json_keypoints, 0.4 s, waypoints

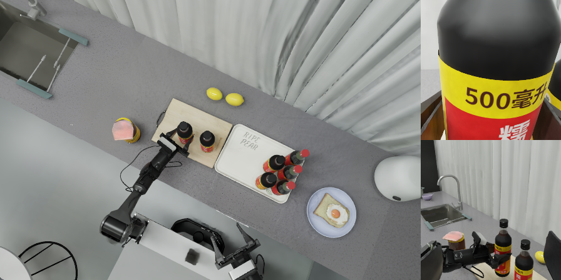R 173 -61 469, 59 81 0, 81 -59 -1, 79. L 453 242 173, 97 -21 -15, -21 -98 -1, 64. Camera 228 19 1418, 19 9 -98, 43 -90 0
{"right": {"points": [101.7, -157.2, 468.7, 132.8, -31.2, 469.6, 212.6, -89.9, 468.8]}, "left": {"points": [336.9, 266.7, 191.6, 443.8, 200.5, 172.5, 461.8, 282.7, 173.7]}}

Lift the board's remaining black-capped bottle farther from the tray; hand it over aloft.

{"right": {"points": [111.3, -147.0, 463.5, 142.9, -21.0, 462.0, 222.8, -80.4, 461.0]}, "left": {"points": [295.4, 247.4, 249.0, 408.8, 202.6, 247.1, 417.4, 245.4, 248.7]}}
